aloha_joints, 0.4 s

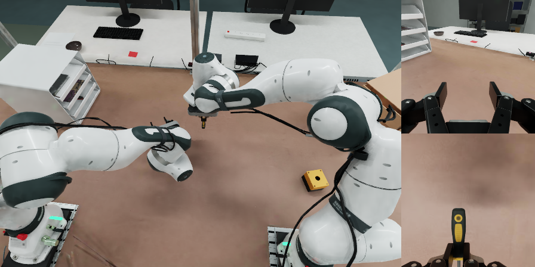R joints 5 34 41 -100 -27 124 -126, 504 -97 155, 0 0 -100, -3 100 0, 15. L joints -81 43 20 -107 69 107 -144, 477 123 135, 83 50 -22, 52 -86 0, 65. Camera -112 -145 989, 53 6 -84, 10 -100 0
[-1.416, 0.743, 0.345, -1.873, 1.205, 1.872, -2.521, 0.74, 0.095, 0.586, 0.707, -1.739, -0.469, 2.172, -2.194, 0.17]

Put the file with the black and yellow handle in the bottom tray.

[-1.506, 0.768, 0.288, -1.755, 1.358, 1.931, -2.457, 0.74, 0.093, 0.597, 0.714, -1.727, -0.475, 2.165, -2.192, 0.00]
